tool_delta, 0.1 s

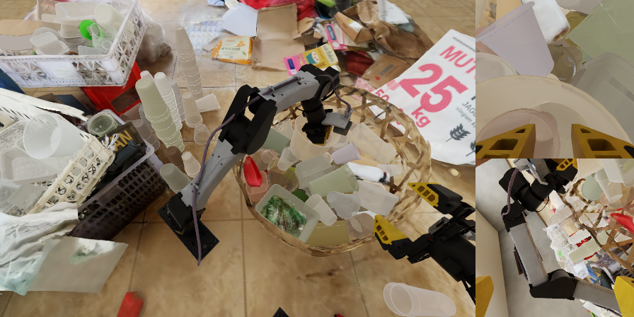R 313 394 132, -33 31 89, -33 85 -41, 87. L 296 573 423, 48 82 -31, -55 1 -83, 24. Camera 860, 0 86 52, 100 0 0

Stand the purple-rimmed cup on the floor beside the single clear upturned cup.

R500500500500500500501 L494499510499496497499
